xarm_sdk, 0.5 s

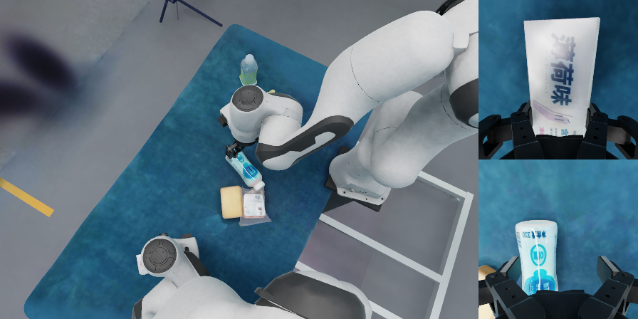R 363 -132 110, -1 -1 -100, -43 -90 1, 85. L 423 293 61, 14 12 -98, -64 76 0, 51. Camera 241 163 989, 13 -27 -95, -89 -45 0
right.set_servo_cartesian([363.3, -131.7, 110.3, 179.5, 0.3, -25.4])
right.set_gripper_position(846)
left.set_servo_cartesian([423.1, 293.3, 60.5, 179.8, 10.7, -139.9])
left.set_gripper_position(507)

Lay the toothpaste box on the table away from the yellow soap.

right.set_servo_cartesian([348.2, -101.9, 99.4, 179.9, -0.1, -24.8])
right.set_gripper_position(850)
left.set_servo_cartesian([425.4, 297.7, 40.8, 180.0, 11.1, -139.8])
left.set_gripper_position(109)
